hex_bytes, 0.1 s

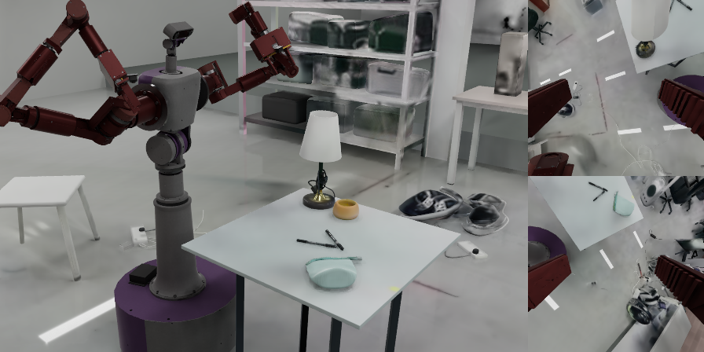R -386 337 1536, 53 82 -20, 25 -38 -89, 92. L 87 334 2294, 50 84 -22, -77 32 -55, 92. Base. Camera 848, 0 34 94, 100 0 0

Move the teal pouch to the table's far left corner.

80080080080080080000080080080080080080000083C819800
